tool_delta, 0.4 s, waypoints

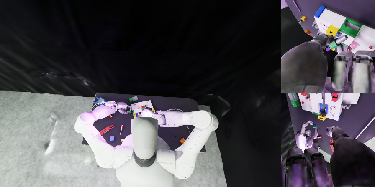R 52 1077 461, -17 87 46, 84 38 -40, 32, tips -40 -74 200, -36 -113 198, -18 -75 99, 1 -78 91, 19 -87 80. L -81 1218 549, 55 79 -27, 45 0 89, 17, tips -40 83 194, -40 110 196, -17 75 101, 3 76 93, 21 82 84. Camera 1324, 2 85 53, 100 -2 0

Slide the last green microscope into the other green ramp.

R499500500500500500503t500500500i500500500 L412494506490453472494t500499500
